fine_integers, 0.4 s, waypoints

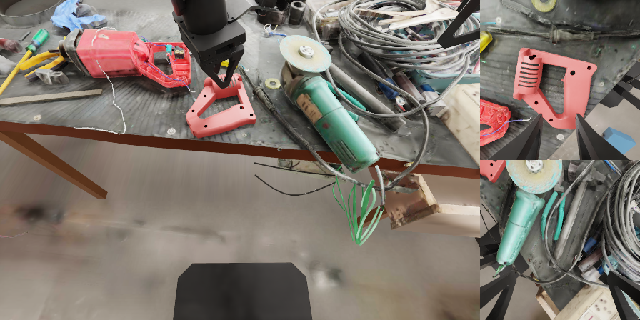R 513 -269 182, 23 27 -94, 76 -65 0, 99. L 523 55 88, 7 -10 -99, -88 -47 -1, 35. Base. Camera 217 25 329, 50 -1 -87, -1 -100 1
51306,-26865,18207,-26772,-12416,-4854,9928,52272,5537,8756,26456,-15819,1759,3483,0,0,0

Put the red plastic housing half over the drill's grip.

51300,-26854,18209,-26767,-12445,-4874,9928,50713,4381,8502,26552,-15574,1935,3540,-3,0,1
